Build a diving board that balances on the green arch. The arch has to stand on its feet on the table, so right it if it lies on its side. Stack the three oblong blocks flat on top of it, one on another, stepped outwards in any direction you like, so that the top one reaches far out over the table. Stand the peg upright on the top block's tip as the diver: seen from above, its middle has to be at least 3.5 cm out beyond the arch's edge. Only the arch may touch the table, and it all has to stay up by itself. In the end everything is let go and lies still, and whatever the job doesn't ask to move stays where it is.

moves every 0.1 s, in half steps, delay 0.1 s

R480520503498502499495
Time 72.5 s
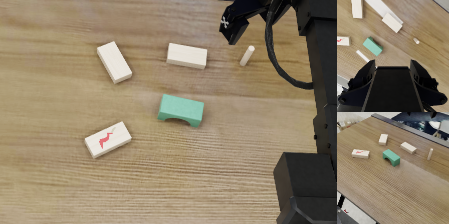C565 R548638345496600498417496445056

R461542506
R447552508500500497500
R438560507
R439558505496496495500
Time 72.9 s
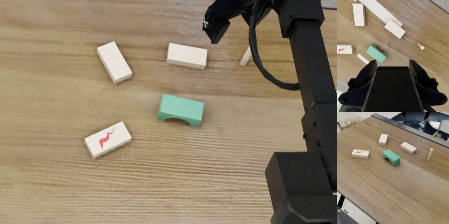C565 R542642347496600500414497449052

R440554508498498496500
R437556511501498496500
R438554509501498496500
R441556506
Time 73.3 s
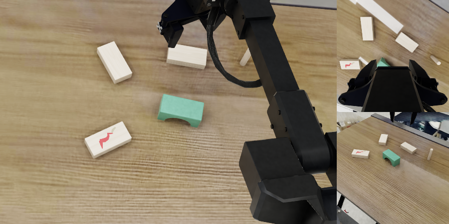C565 R531651349497600501412497452052

R440556508498498496500
R444556506499500494500
R463538503
R472534501500494497500
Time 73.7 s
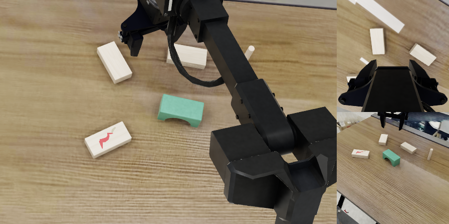C565 R521660350498600499411498454052

R474536505
R475538504500498497500
R477536501
R482530501
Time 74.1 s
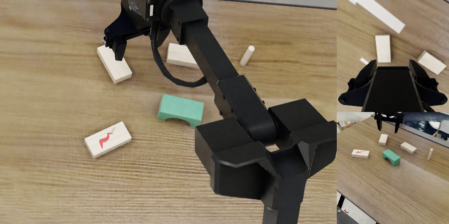C565 R517665351498600499411498454052

R484524501501498496500
R487522501
R487520501
R492522497
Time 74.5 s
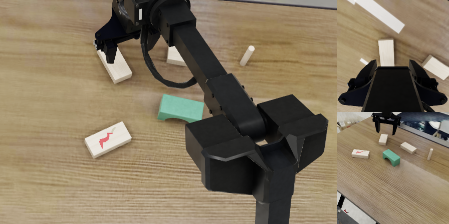C565 R514668352499600499411499455052

R496522495500496497500
R498520493
R498516496
R498514496
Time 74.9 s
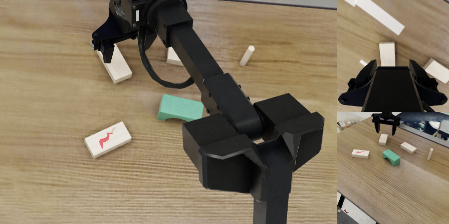C565 R514669352498600501411499455052

R498512496
R498512496
R498512496
R498512496
R498508496
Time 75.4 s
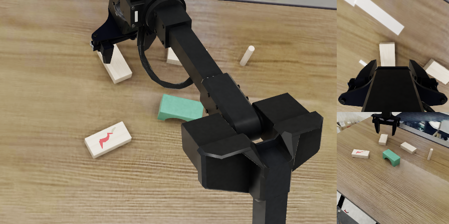C565 R514670352499600501411499454052

R500506497
hold
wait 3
R493512502500498500500
R486520505500496500500
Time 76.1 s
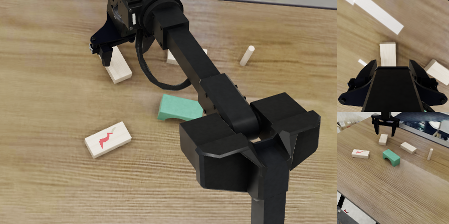C565 R513671352500600501411500454052

R484520505502494501500
R488514503
R494510501
R497510500
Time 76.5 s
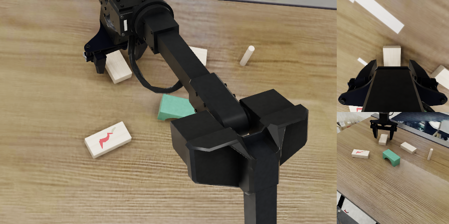C565 R512675352500600500412500452052

R498512499498498499500
R497512498
R500514497
R498510499
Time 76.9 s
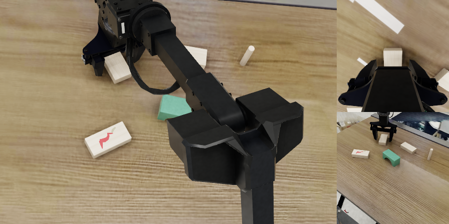C565 R511678352500600500412500452052

R499504502500500500464
R500502500500500500464
R499498502500500500478
R499498502500500500489
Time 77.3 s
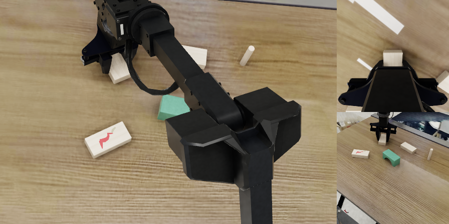C565 R511679352500600500412500452027

R499498502500498500489
R500498500500498500489
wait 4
R507476500500496500490
R514454501500492500490
R520450497502480501490
R522452491503470502490
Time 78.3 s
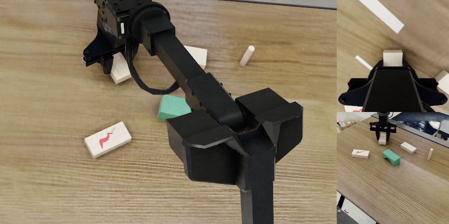C565 R511676351500600500417500445027

R529462484503470502490
R533470479502472504490
R537474477502472504490
R545478473502472501490
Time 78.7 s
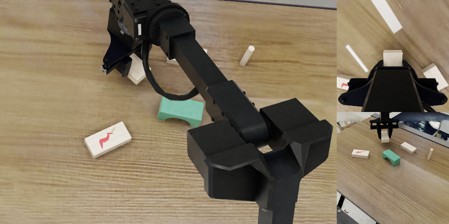C565 R517671347501600499434500425027

R545480473503472502490
R545480473503472502490
R545478473505472504490
R545480473505472504490
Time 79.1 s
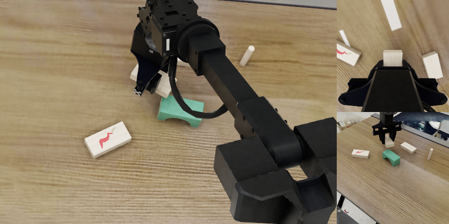C565 R526668340501600499458499409027

R543482475503474502490
R537484480503478502490
R528484486505484504490
R519498491503492502490
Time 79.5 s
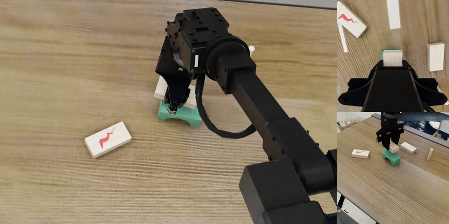C565 R533666335500600499477499403027

R514508495502494501490
R508512496500494503490
R508512496500496503490
R508514496500496503490
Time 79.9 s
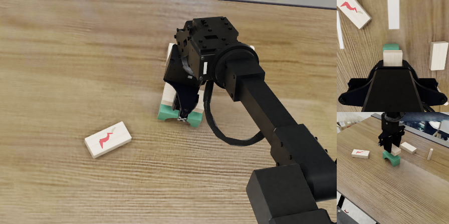C565 R534668334500600500483500402027

R507510498
R506510499
R506510499
R506508499
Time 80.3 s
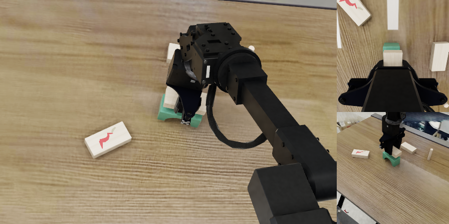C565 R535669334499600501485501401027

R504504501
hold
hold
hold
R503504500500502500490
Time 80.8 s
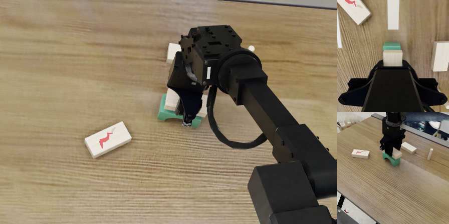C565 R535670334499600501485501401027

R506506499
R506508499
R506506499
R504506498
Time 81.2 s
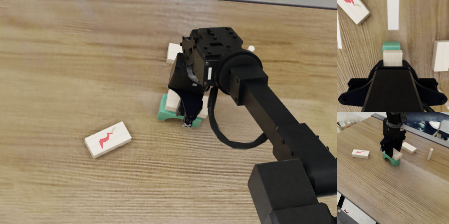C565 R536671334499600501484501401027

R503506500
R502506501500500500514
R503504500500500500509
R503498502500500500505
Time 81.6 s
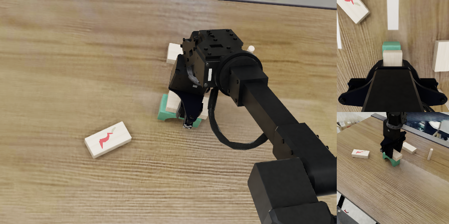C565 R536672334499600501484501401033

R501488506503500500500
R501460506
R503438502503498500500
R504438528501496498500
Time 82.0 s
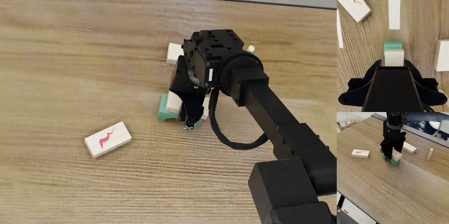C565 R536669333499600499485499401036

R503444560503496500500
R507486568501496498508
R511526563498498499508
R510542554494498498505
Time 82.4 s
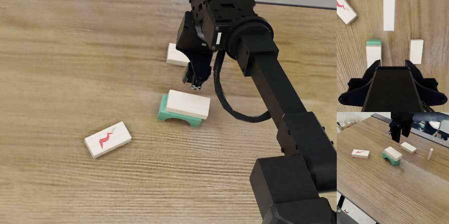C565 R536661344499600504488504401041

R508526530
R505524524
R505526526
R505528526500500500500
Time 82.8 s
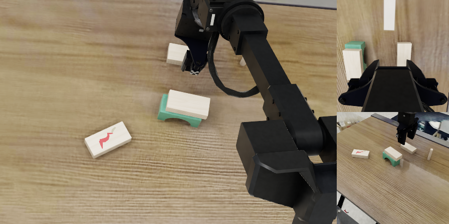C565 R537667352499600502489502401043

R505524521
R504516518
R504512515
R503512512
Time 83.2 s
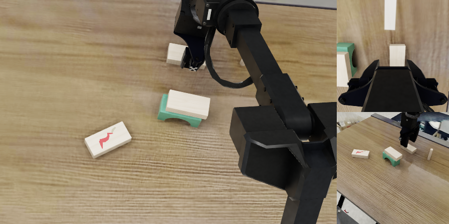C565 R538671355499600501489501401043

R502510511
R502510504
R504512498498500499500
R502510497
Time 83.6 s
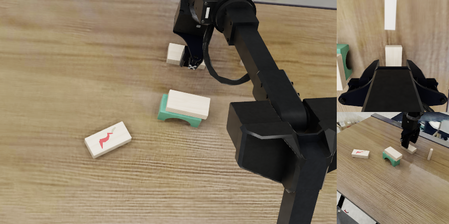C565 R538673356499600501489501401043

R502506501
hold
hold
hold
